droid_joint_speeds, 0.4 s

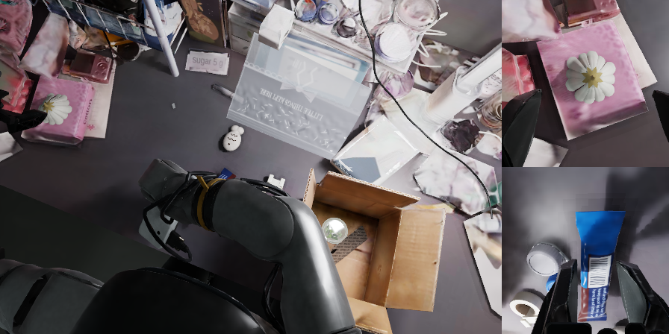R joints -100 19 104 33 13 18 69, 185 110 32, 10 -18 -98, 28 95 -14, 28. L joints 7 70 38 23 -13 43 -68, 213 438 113, 61 -8 -79, -11 -99 1, 76. Camera 99 -14 727, 24 10 -97, 37 -93 0

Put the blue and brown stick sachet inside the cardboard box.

[-0.42, -1.13, -0.24, -0.98, -0.02, -0.32, 0.02, 0.79, 0.00, 0.00, 0.00, 0.00, 0.00, 0.00, 0.00, 0.06]
